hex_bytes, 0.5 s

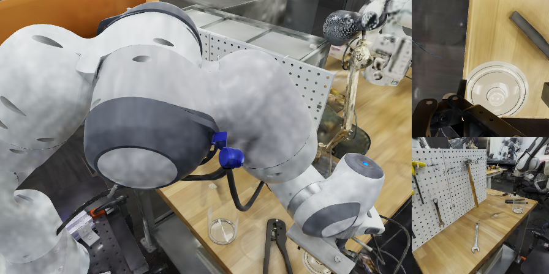R 279 721 373, -2 100 -1, -68 -1 74, 88. Camera 756, 0 64 77, 100 0 0

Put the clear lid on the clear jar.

8028097F0800800800008
